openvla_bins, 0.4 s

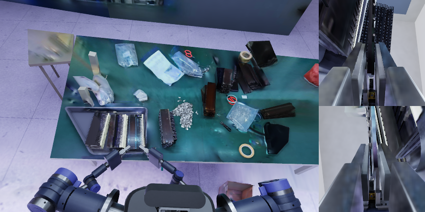R -124 282 1317, -80 -46 40, 0 66 75, 8. L -208 283 1312, 71 -52 48, 3 -66 -75, 9. Camera 1339, 2 -56 -83

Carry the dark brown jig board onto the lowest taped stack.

129 130 131 128 128 128 6 128 130 130 128 128 128 7
